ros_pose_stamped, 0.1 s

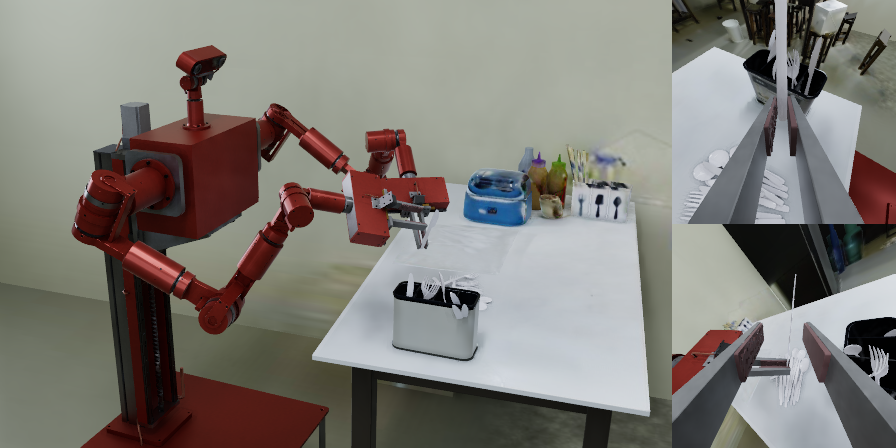R 625 -21 282, 71 64 -28, 41 -71 -58, 40. L 616 45 198, 41 -67 -62, -84 -54 3, 9. Base. Camera 1098 -1613 870, -36 87 -34, 92 39 0
right_pose: {position: {x: 0.6252, y: -0.0208, z: 0.2816}, orientation: {x: -0.798, y: -0.034, z: -0.464, w: 0.382}}
right_gripper: {position: 0.0397}
left_pose: {position: {x: 0.6160, y: 0.0454, z: 0.1981}, orientation: {x: 0.793, y: -0.425, z: 0.378, w: 0.219}}
left_gripper: {position: 0.0094}
base: {forward: 0.0000, left: 0.0000, turn_left: 0.000}

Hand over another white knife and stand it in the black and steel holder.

right_pose: {position: {x: 0.6251, y: -0.0206, z: 0.2817}, orientation: {x: -0.798, y: -0.034, z: -0.463, w: 0.383}}
right_gripper: {position: 0.0396}
left_pose: {position: {x: 0.6220, y: 0.0417, z: 0.2084}, orientation: {x: 0.768, y: -0.444, z: 0.398, w: 0.233}}
left_gripper: {position: 0.0062}
base: {forward: -0.0001, left: 0.0000, turn_left: 0.000}
